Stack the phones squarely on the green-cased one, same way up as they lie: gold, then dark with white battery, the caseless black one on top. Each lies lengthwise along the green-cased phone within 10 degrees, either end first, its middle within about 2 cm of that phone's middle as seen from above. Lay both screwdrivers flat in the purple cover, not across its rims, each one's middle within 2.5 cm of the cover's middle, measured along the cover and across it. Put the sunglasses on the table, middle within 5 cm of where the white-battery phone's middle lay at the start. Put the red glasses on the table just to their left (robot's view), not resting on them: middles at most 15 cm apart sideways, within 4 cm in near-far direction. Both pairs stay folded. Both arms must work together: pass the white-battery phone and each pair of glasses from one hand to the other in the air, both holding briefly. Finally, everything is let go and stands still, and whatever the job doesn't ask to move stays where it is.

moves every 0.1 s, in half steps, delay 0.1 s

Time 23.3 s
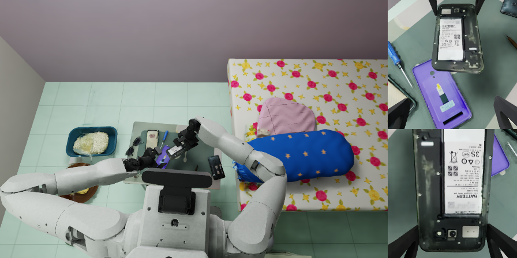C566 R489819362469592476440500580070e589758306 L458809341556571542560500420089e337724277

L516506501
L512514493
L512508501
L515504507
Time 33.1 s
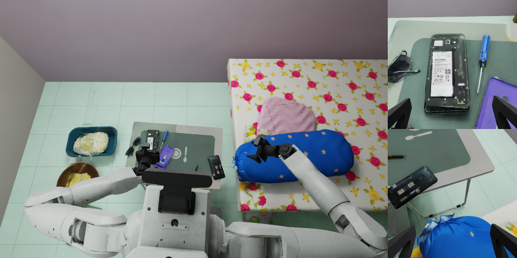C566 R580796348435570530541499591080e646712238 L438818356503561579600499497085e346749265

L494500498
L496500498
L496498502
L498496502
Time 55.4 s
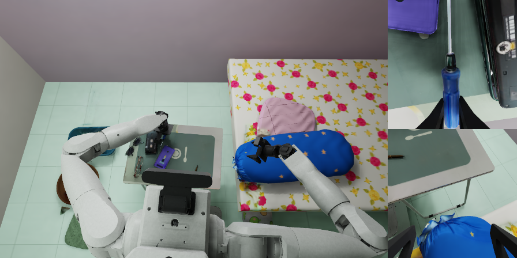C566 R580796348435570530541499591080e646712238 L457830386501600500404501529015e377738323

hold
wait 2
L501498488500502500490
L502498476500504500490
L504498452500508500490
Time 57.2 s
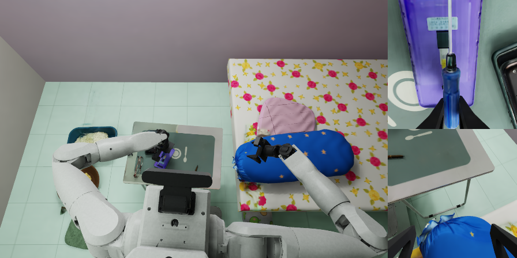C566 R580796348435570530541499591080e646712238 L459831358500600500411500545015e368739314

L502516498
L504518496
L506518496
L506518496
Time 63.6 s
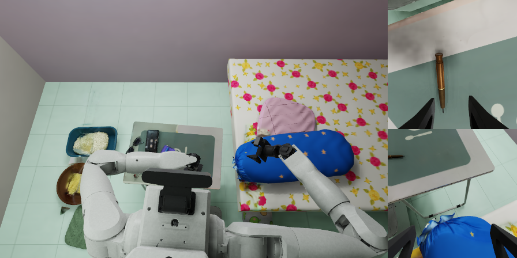C566 R580796348435570530541499591080e646712238 L501829326500600500407500536036e394762314

L519502487
L515502487
L509502491
L506504494
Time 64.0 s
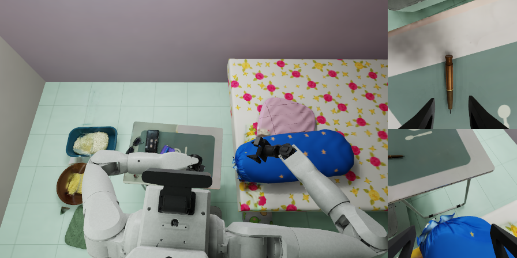C566 R580796348435570530541499591080e646712238 L503829324500600500407500536036e396763314

L504502496
L504502496
L504502496
L504502496
L504502496
L504502498
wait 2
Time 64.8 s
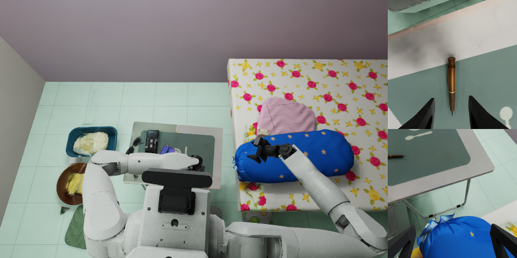C566 R580796348435570530541499591080e646712238 L503829323500600500407500536036e396764314

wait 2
L500506500
L500510500
L498522498
L500530498
L500532498
L500532498
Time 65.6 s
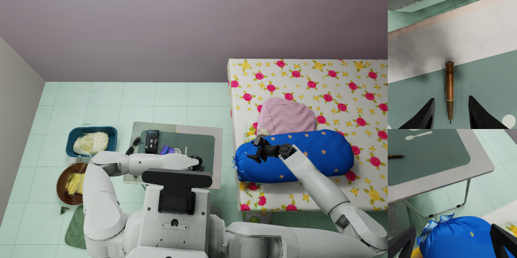C566 R580796348435570530541499591080e646712238 L503834324500600500406500535036e396765313

L502524498
L502518498e503516484
L502510498e503516484
L502508496
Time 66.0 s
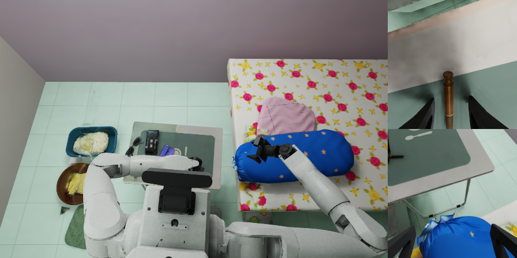C566 R580796348435570530541499591080e646712238 L503838323500600500407500536036e397767311

L500504498500500500465
L500502502500500500465
L500502500500500500480
L498502500500500500491
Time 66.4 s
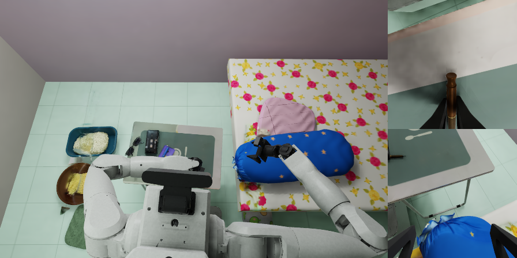C566 R580796348435570530541499591080e646712238 L504839323501600500407501535011e397768310

L498502500500500500491
L498502500500500500491
L500494500
L498484502
L498466500
L502452500
L504456504
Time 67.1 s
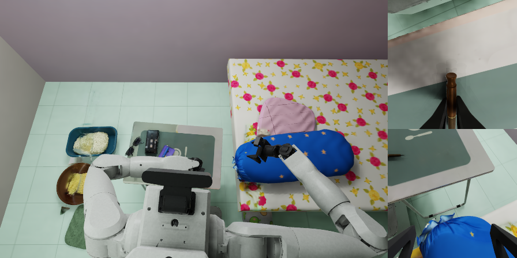C566 R580796348435570530541499591080e646712238 L503836322500600499407500536011e397767311

L499466510
L496482506
L496492504
L498496502
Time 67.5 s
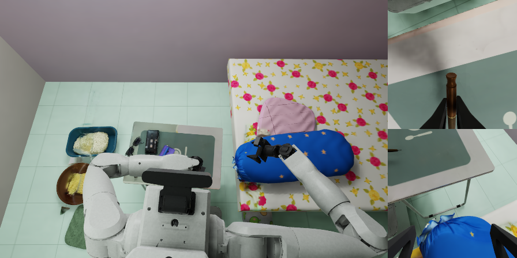C566 R580796348435570530541499591080e646712238 L504831322500600500407501536011e396766312

L498496502
L498496502
L500496502
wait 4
L488500505
L477500510
L451502520500502500491
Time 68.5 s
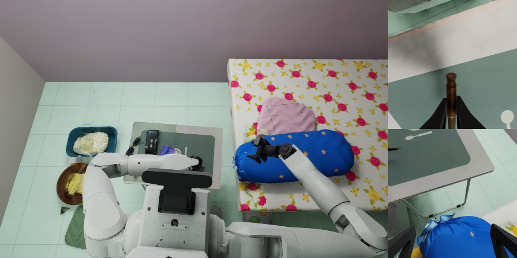C566 R580796348435570530541499591080e646712238 L503830323501600500407501536011e395765312

L432502529
L438502527500502502491
L436502527
L438500525500504500491
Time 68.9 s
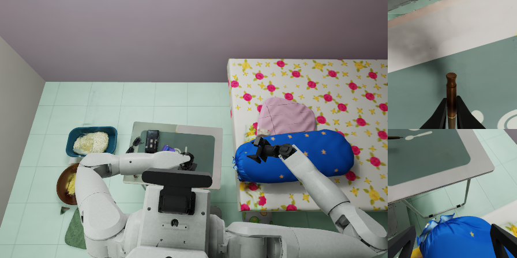C566 R580796348435570530541499591080e646712238 L491831328500600499407500537011e385761310

L438500525
L426502532502502502491
L424502532502504500491
L430502527
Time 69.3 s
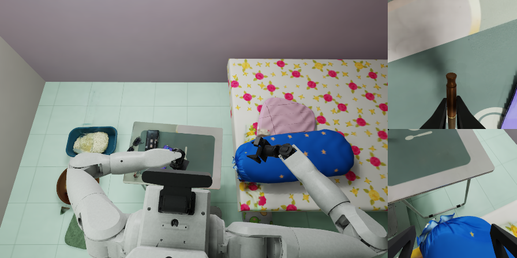C566 R580796348435570530541499591080e646712238 L479831332501600499408501540011e376755308

L428500528500502502491
L430500529
L436500527500504500491
L442508524e465464493
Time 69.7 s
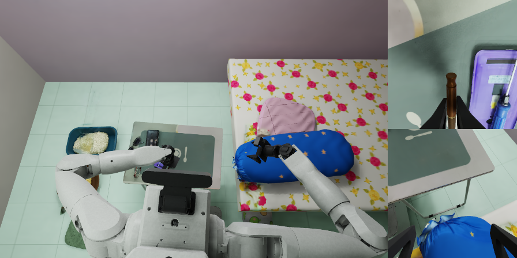C566 R580796348435570530541499591080e646712238 L466831337501600499409501542011e367749305

L445516520e472468496
L463520517
L483522513
L498522500
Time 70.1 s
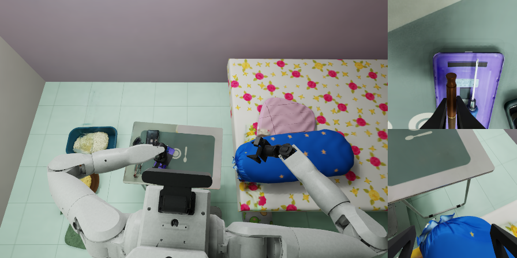C566 R580796348435570530541499591080e646712238 L457833342500600500409500542011e362745303

L504520494
L505518492
L505516492
L504512496
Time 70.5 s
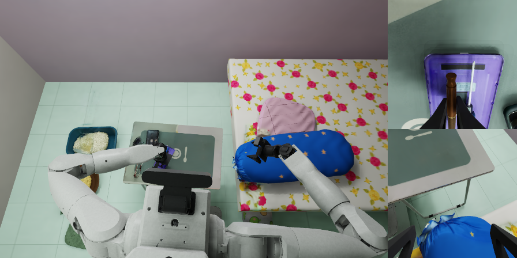C566 R580796348435570530541499591080e646712238 L457836342500600500409500542011e362745303

L504510496
L504508496500502500514
L504506494500502500511
L505504492498502500509
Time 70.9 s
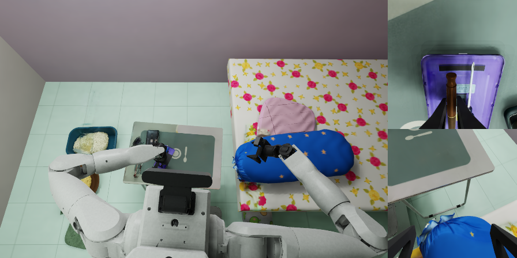C566 R580796348435570530541499591080e646712238 L457836343500600501409499542016e362746303

L506504494e503496508
L506498494
L504488498
L501470508
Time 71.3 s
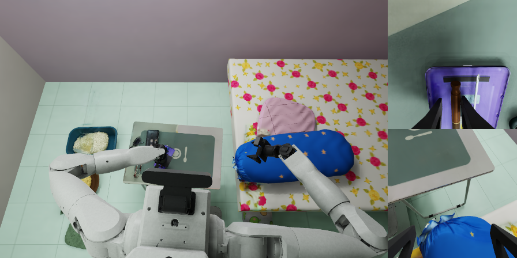C566 R580796348435570530541499591080e646712238 L457838340499600499410500543020e362745304

L500458506
L498464504
L494476504
L492488503
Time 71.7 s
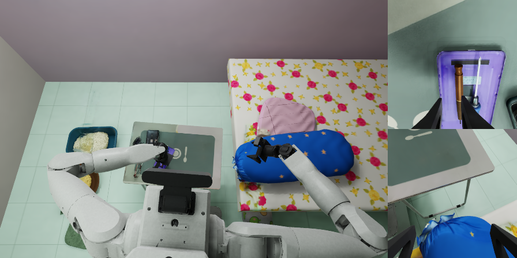C566 R580796348435570530541499591080e646712238 L459831341500600500410501543020e362744304

L494496502
L494498502
L496498502
L496498502
L496498502
L496498502
hold
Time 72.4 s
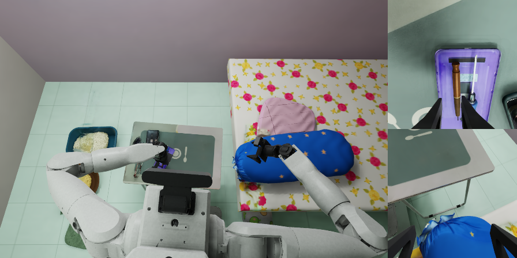C566 R580796348435570530541499591080e646712238 L458830341500600500410500543020e361743305

hold
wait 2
L488496507
L479492514
L458488527500502500509
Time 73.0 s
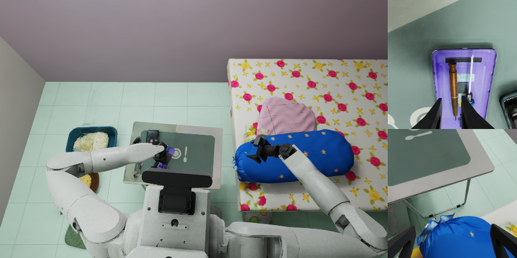C566 R580796348435570530541499591080e646712238 L457830342500600500410500544020e360742304

L443484538502502500509
L449486538502500500505
L445488540502500500509
L445492538500502500509
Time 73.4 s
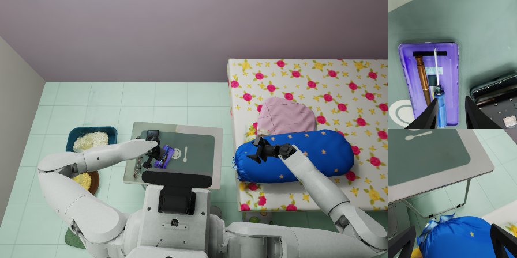C566 R580796348435570530541499591080e646712238 L447827348500600500411501545030e356737302

L441492539500502500505e478464496
L437492543502500502509e478462498
L434490551502502502509
L442490551502502500505
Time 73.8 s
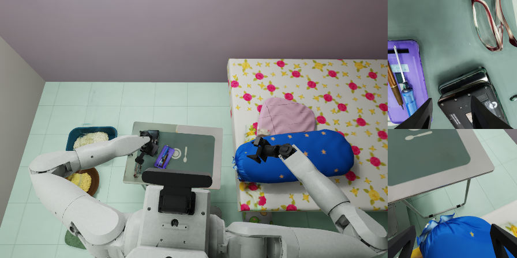C566 R580796348435570530541499591080e646712238 L437826354501600499412501547042e352731301

L437496543502500500509
L437498541502500500509
L437496545502502502505
L448490550502502502508
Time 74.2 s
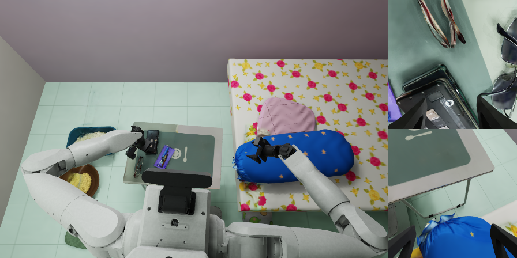C566 R580796348435570530541499591080e646712238 L425827361501600498413502549053e349725300

L461488547504502500507
L471490540
L478498524
L481506509
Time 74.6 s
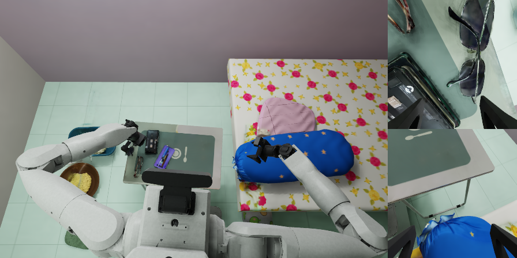C566 R580796348435570530541499591080e646712238 L417824369501600501413500550059e348719302

L483506509
L485504511
L487500513
L489500513
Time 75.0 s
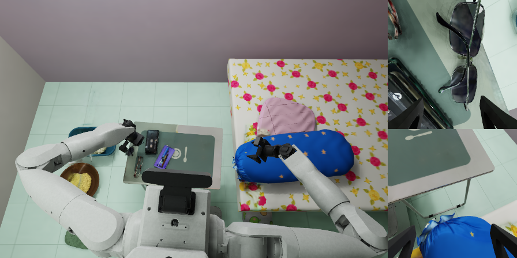C566 R580796348435570530541499591080e646712238 L414826370501600500413501550059e348718303

L487504509
L490504507
L496502504
hold
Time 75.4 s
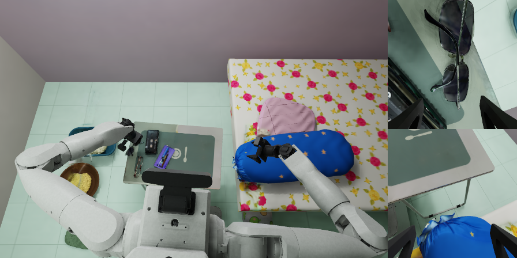C566 R580796348435570530541499591080e646712238 L412826372500600500413500550059e348717303

hold
hold
hold
L496506500498500502500
L494512498496498502500
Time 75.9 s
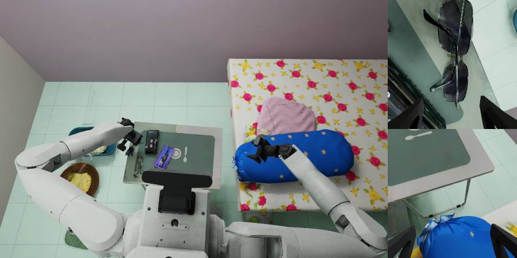C566 R580796348435570530541499591080e646712238 L411826372500600500413500550059e348717303

L494512502496498502500
L502510504496498500500
L504508504
L504510502
